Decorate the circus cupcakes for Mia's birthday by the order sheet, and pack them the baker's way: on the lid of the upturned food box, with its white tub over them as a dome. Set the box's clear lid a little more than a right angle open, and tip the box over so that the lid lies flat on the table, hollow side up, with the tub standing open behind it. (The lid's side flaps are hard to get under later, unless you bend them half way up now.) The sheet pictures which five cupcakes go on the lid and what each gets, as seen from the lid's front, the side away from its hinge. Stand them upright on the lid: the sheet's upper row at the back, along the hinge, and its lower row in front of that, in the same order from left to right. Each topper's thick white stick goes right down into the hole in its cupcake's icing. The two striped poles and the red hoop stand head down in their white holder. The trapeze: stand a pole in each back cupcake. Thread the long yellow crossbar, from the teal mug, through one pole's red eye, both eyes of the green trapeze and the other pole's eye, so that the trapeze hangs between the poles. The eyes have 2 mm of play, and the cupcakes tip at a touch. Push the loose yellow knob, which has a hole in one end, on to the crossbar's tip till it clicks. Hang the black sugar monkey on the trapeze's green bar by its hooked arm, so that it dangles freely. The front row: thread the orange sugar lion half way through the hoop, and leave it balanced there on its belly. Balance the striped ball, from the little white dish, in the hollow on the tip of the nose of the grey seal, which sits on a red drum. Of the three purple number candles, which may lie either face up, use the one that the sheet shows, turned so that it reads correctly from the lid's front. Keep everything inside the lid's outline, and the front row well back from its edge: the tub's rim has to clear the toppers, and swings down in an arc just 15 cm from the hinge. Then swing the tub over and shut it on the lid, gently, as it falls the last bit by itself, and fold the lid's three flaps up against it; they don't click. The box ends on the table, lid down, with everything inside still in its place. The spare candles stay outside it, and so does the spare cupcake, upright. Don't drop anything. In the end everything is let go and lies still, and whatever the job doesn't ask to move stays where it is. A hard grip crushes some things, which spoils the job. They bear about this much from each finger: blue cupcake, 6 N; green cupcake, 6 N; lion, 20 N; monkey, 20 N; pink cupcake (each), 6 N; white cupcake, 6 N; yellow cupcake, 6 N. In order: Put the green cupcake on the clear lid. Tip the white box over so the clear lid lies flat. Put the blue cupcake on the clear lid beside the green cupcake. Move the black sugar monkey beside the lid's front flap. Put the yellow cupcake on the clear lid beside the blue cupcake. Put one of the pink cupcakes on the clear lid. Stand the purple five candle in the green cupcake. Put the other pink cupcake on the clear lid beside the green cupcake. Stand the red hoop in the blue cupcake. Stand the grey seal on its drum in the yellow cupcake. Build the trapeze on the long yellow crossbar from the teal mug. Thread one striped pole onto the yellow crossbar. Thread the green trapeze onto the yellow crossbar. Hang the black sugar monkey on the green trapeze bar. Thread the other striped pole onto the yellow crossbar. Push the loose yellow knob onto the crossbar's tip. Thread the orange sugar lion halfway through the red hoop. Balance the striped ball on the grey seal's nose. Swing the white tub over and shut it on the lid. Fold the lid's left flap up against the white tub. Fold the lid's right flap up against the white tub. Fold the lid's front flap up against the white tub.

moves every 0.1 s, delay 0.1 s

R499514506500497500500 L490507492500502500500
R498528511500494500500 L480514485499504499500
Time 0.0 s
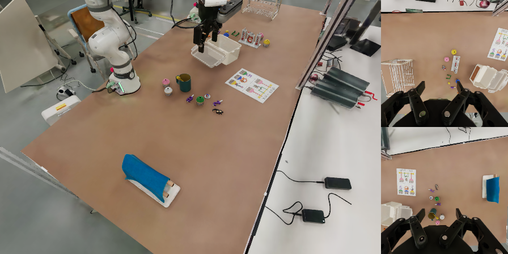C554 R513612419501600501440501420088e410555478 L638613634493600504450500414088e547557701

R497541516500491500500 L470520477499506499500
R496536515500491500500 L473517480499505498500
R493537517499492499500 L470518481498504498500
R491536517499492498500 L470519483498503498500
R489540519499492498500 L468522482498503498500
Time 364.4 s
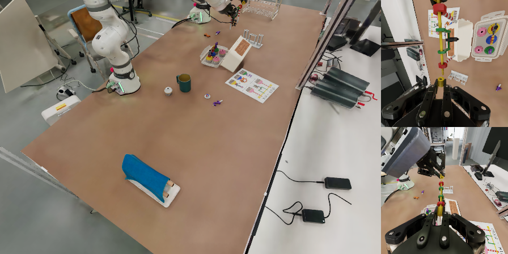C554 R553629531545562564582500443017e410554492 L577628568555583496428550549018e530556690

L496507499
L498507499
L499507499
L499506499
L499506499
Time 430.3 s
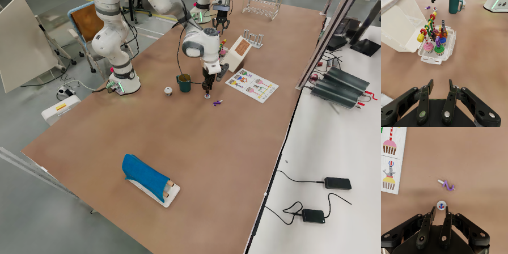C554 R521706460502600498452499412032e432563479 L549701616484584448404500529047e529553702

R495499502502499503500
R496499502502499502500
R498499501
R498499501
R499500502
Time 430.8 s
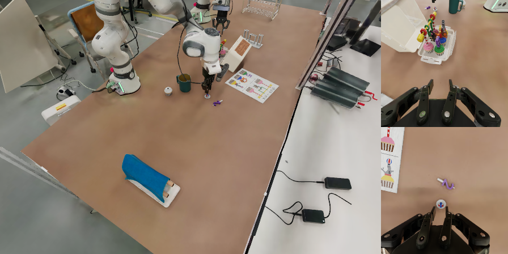C554 R520705460500600499453499412032e432563479 L549701616484584448404500529047e529553702

R500500502
R500500502
R500500502
hold
hold
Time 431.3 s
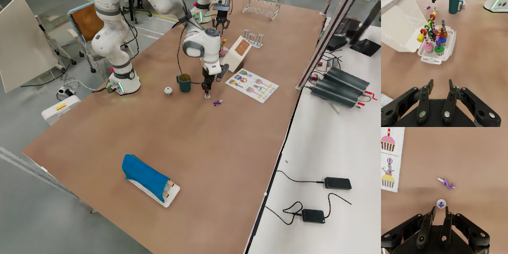C554 R520705460500600500453500412032e432563479 L549701616484584448404500529047e529553702

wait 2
R499509501
R499516502
R499521503
R501520502
R503519501
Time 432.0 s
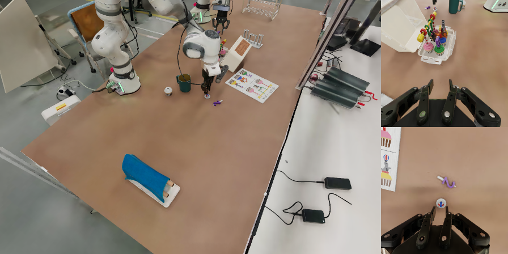C554 R519708461498600500453499412032e433564479 L549701616484584448404500529047e529553702

R504516500
R505515500
R505513499
R505513499
R505510499
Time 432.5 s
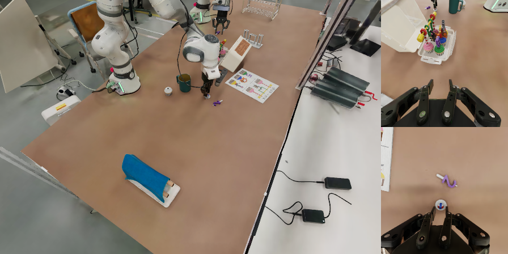C554 R518713461498600501453500412032e436566478 L549701616484584448404500529047e529553702

R505509499
R506509499
R506507499
R506506499
R506504499
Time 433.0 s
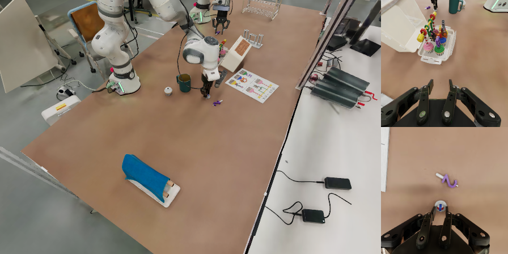C554 R518716461498600501453500412032e438567478 L549701616484584448404500529047e529553702

R506503499
R505502499
R503502499
hold
hold
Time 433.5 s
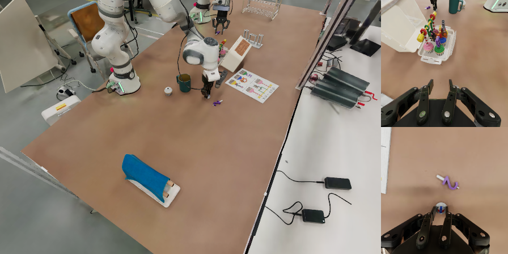C554 R520717461500600500453500412032e438568477 L549701616484584448404500529047e529553702

hold
hold
R499499498
R499499498
R499500498
hold
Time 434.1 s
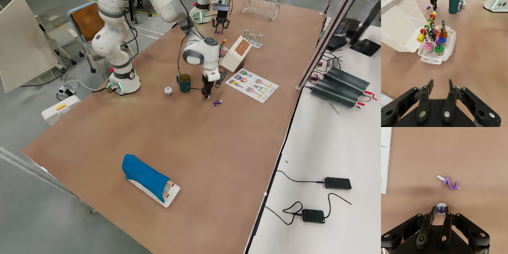C554 R520717461500600500453500412032e439568478 L549701616484584448404500529047e529553702

hold
hold
hold
R499500500500500500467
R499499500500500500467
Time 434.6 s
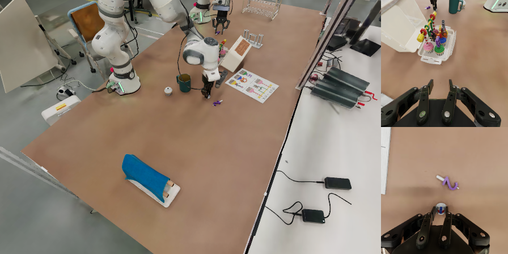C554 R520717461500600500453500412031e438568478 L549701616484584448404500529047e529553702

R499499500500500500470
R499500500500500500480
R499500500500500500481
R499499500500500500481
R499500500
R499499500
R499500500
R499500500
R499485501
R499470501
R500463514500495500490
R499461528501490501490
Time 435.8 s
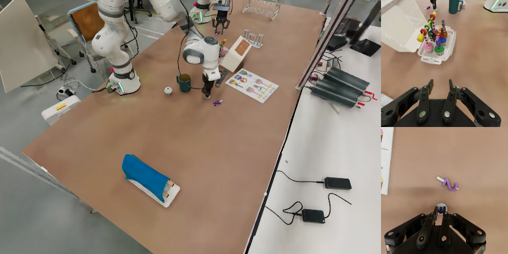C554 R521714460501600499453500412019e437567478 L549701616484584448404500529047e529553702

R497463540501485501490
R496469548501484502490
R493473549501484502490
R492476548501485502490
R491481536501488502490
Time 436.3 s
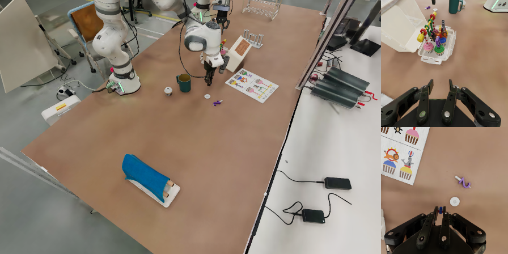C554 R523704475502600499465500406019e431563483 L549701616484584448404500529047e529553702

R492482535500488502490
R492482537500488502490
R493481542500488502490
R493483536501490502490
R495483537501490501490
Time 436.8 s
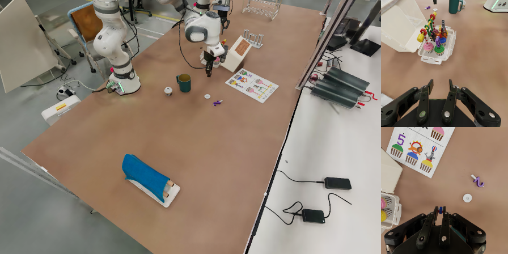C554 R523699489501600499477500403019e428561487 L549701616484584448404500529047e529553702

R496483538500490501490
R497482543500490502490
R497484536500491502490
R498483538500491502490
R499484538500492502490
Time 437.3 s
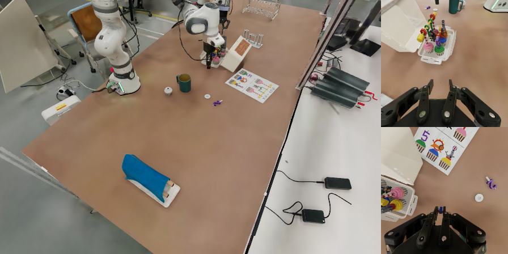C554 R523694504502600500488500401019e426560490 L549701616484584448404500529047e529553702

R500483543500491502490
R500486536500493502490
R501486538500492502490
R501488540500492502490
R502488545500491502490
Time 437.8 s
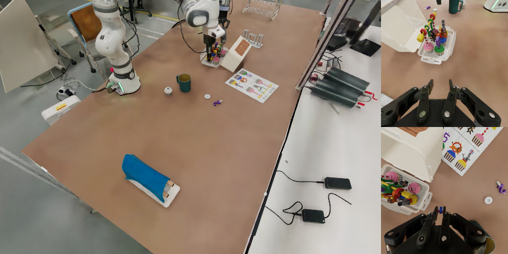C554 R524690518502600500498500400019e426560493 L549701616484584448404500529047e529553702

R502491538500492502490
R504494540500491502490
R505497541500490503490
R506499544500490503490
R506500540500491503490
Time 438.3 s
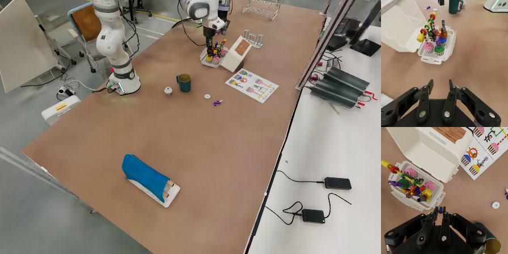C554 R525687532503600500509500400019e426560496 L549701616484584448404500529047e529553702

R507504535500491503490
R507506529500491503490
R506507524500492503490
R506507521500492503490
R505506518500493503490
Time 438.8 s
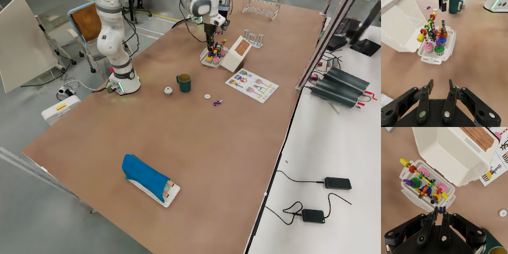C554 R526688544503600500519499402019e431563499 L549701616484584448404500529047e529553702

R504504516501493503490
R503503514501493503490
R503503513501493503490
R502503513500493503490
R502502512500493503490
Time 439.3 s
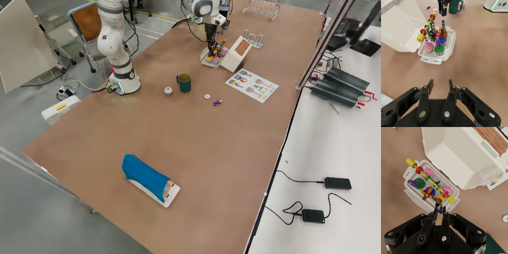C554 R528690548502600500524499403019e434565500 L549701616484584448404500529047e529553702

R501502510500494502490
R501501508501495502490
R500500505501496502490
R501499504501496502490
R501499504501497502490
R501499504501497502490
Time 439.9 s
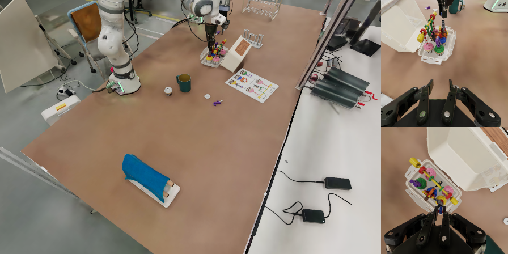C554 R528691550502600499526499404019e435566500 L549701616484584448404500529047e529553702

R500500504501497503490
R500500503501498502490
hold
hold
hold
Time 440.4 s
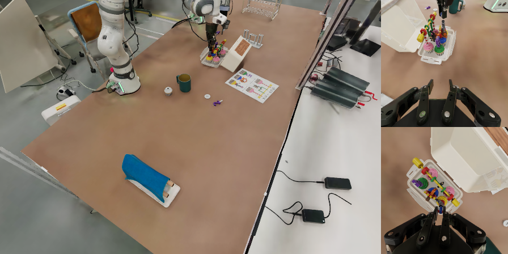C554 R528691551501600500530499404019e436566500 L549701616484584448404500529047e529553702

hold
R498499501
R498499501
R498499500
hold
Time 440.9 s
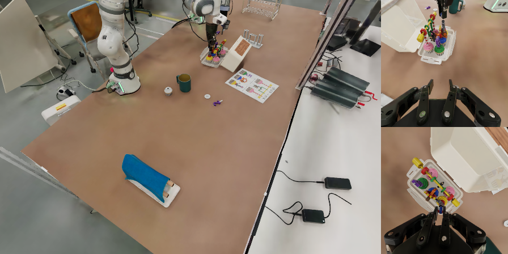C554 R528691551500600500529500404019e436566500 L549701616484584448404500529047e529553702

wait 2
R499502499
R500504500
R500506500
R500508500
R500509500
R500509500
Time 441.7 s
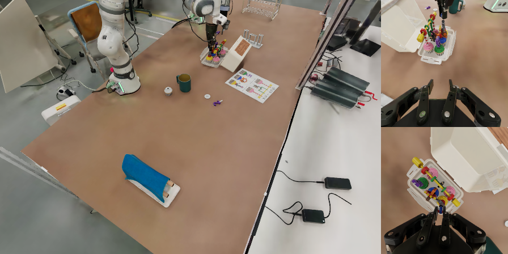C554 R528691551500600500529500404019e437567500 L549701616484584448404500529047e529553702

R501508500
R502506500
R502505500
R503504500
R503504500
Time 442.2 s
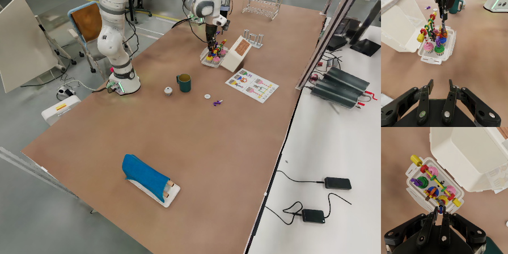C554 R528693551499600500529501404019e437567500 L549701616484584448404500529047e529553702

R503503500
R503503501
R502502500
R502501499
R501501499
hold
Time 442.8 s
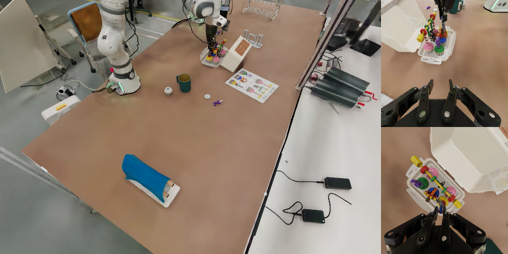C554 R528693551500600501529501404019e438567500 L549701616484584448404500529047e529553702

hold
hold
hold
hold
hold
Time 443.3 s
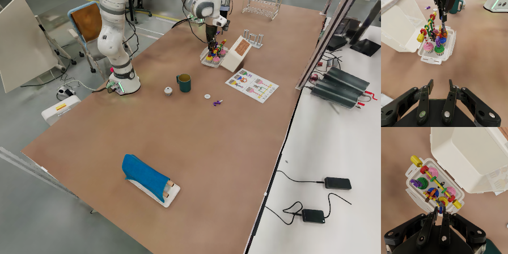C554 R528694551500600500530500405019e438567500 L549701616484584448404500529047e529553702

R500500499
hold
R499501499
R499502499
R499502499
R499502499
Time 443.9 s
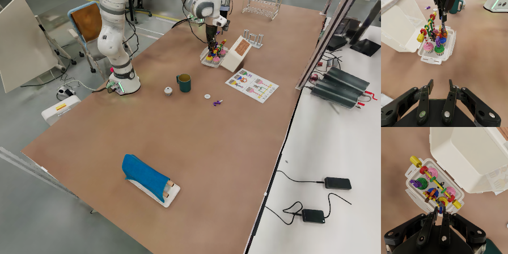C554 R529694551501600500529500404019e438567500 L549701616484584448404500529047e529553702

R499502499
R499502499
R499502499
R499501499
R499501499
R499501499
R499501499
R499501499
R499501499
R499501499
R499501499
R499501499500500501514 L510494490498502501500
R499501499500500501511 L521488481496504502500
R499501499500500501511 L531483472494504503500
L529486477495501503500
R503496503 L531490476496501503500
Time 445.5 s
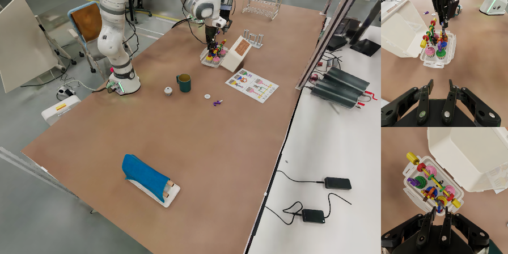C554 R527695550500600500529500404030e438567500 L553698611480582446406501535047e530553702

R504495504 L531493474497501503500
R504495504 L536493469497502503500
R503495504 L531496475498500502500
R502493504 L533498474498500502500
R501491503 L533499472498501503500
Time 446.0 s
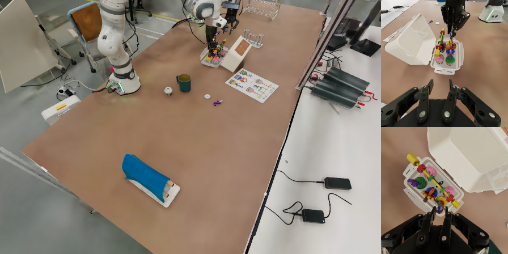C554 R528695550500600500529500404030e438567500 L562694602477579443408501538047e531554698

R499490502 L538498468498502503500
R497491501 L533499474
R495488500 L535500473498500502460
R494484499 L534500471498501502460
R493480499 L538499466497502503460
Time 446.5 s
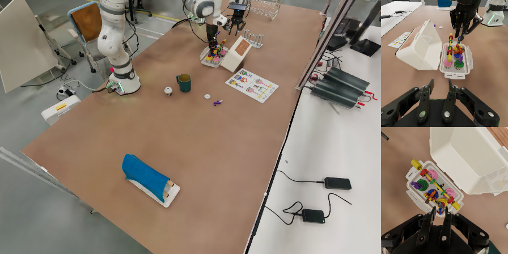C554 R530692551502600501529500404030e437567500 L572692592473576441409500541038e532557689

R493483498 L532500473498501502467
R493476497 L535502472498501502477
R494471496 L535502470498501502488
R495464495 L538501465497502502500e517523465
R494470496 L532501472498502502500e516519473
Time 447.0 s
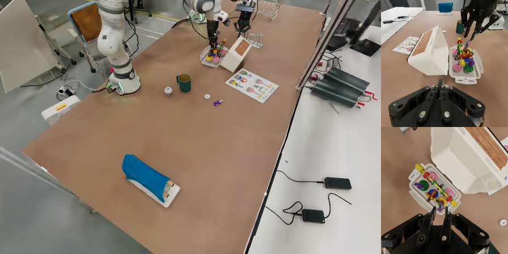C554 R531686551502600499529499404030e435565500 L582691582470573439410500544000e534562678

R497469490503497501500 L531504469497502503500
R500468484506494500500 L530506465495503504500
R502465479508491499500 L532506459494504504500
R499473481506493500500 L527506466495503503500
R500474477509489497500 L520505475496501501500
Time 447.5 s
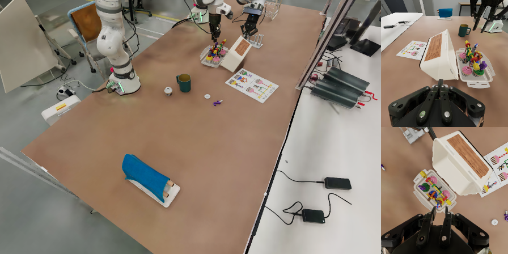C554 R534674547505600504532502405030e430562498 L591692572465569437413500548000e539569669

R501476474512485495500 L512503484497500501500
R506479468515482491500 L506499489497499501500
R511480460516481488500 L505496491497498502500
R505488469512486490500 L506494493497498502500
R507493470511486489500 L505495495497498501500
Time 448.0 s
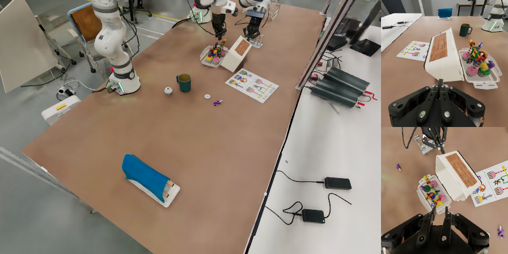C554 R540665536511597520549512413030e425559493 L594694568464569437413500550000e542573665

R509496471512485487500 L504497497
R506498479509488489500 L501499498
R510502473510488488469 L499501499
R514505470511486486470
R510505478509489488472
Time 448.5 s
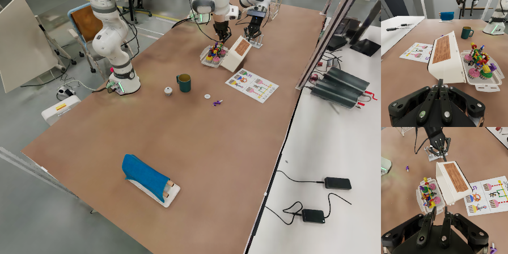C554 R545664526519592535563516424023e423559490 L595693567464567435412499548000e542573665

R515512475509488486483
R519518475510487484493
R516517483509490487500
R519524481509490486500
R522528482510488484500
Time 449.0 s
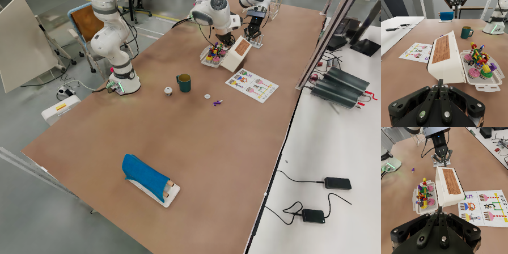C554 R550668516527583548575513436000e427560485 L595693567464567435413500549000e542573665

R520523488508490486500
R524528488509490485500
R526531491509491483500
R525529494509492484500
R523530496507495488500
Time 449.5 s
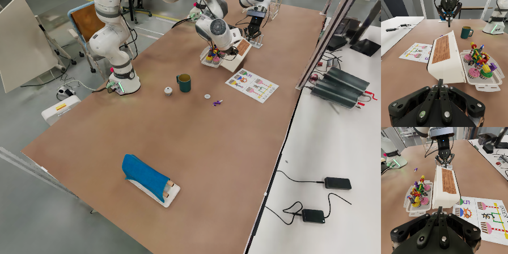C554 R555678511532573560585506447000e434565478 L595693567464567435413500549000e542573665

R521527498505497492500
R519523501503499494500
R517518503502499495500
R515515503502500496500
R513512502502500496500
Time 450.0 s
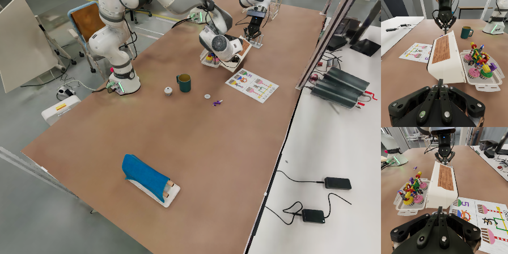C554 R559687510534569564587502451000e442572472 L595693567464567435413500549000e542573665

R512510501502501497500
R511510500501501497500
R511510500501501497500
R510510501501501497500
R509508501501500497500
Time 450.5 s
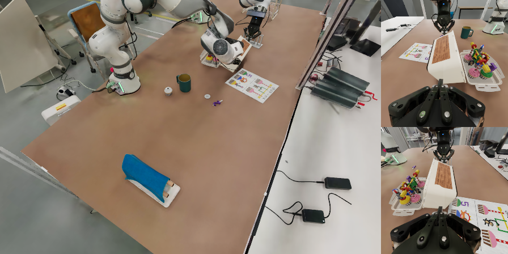C554 R561691510534568564587502451000e445575471 L595693567464567435413500549000e542573665

R508506502501500497500
R507503501501501497500
R506502501501501497500
R506501501501501497500
R505501501
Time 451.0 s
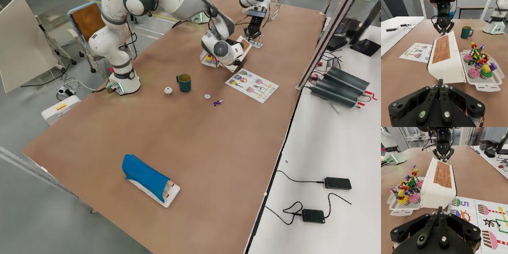C554 R562693510535568565587502452000e446576470 L595693567464567435413500549000e542573665

R504501501
R503501500
hold
hold
hold
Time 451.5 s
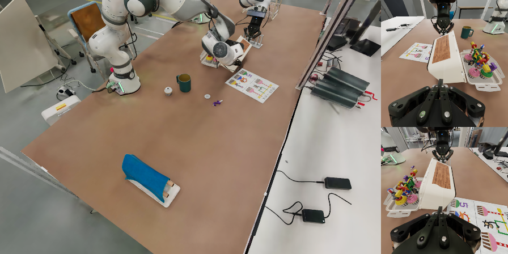C554 R563693510537567565587500451000e447577470 L595693567464567435413500549000e542573665

hold
hold
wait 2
R500500506 L496499497
R501500510 L493499494
R502500513 L491499492
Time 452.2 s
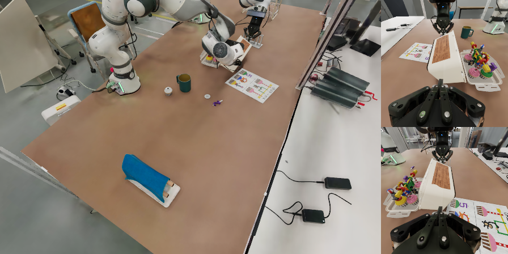C554 R564693511537566565587500451000e447577470 L595693567464567435413500549000e542573665

R503501512 L491500492
R503502511 L493500492
R504502510 L494500493
R504502508 L496500494
R505502508 L496500493
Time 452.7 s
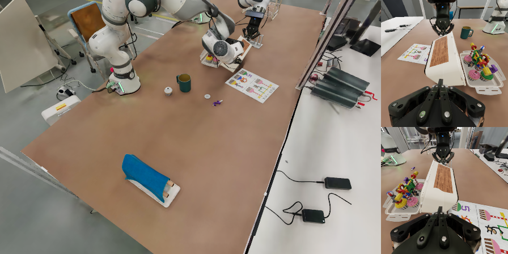C554 R564692514537566566588499452000e447577470 L593693565464567435413501549000e541573664

R506501508 L496500492
R505501506 L497500493
R504501505 L498500493
R503501503 L499500494
R502501503 L499500495
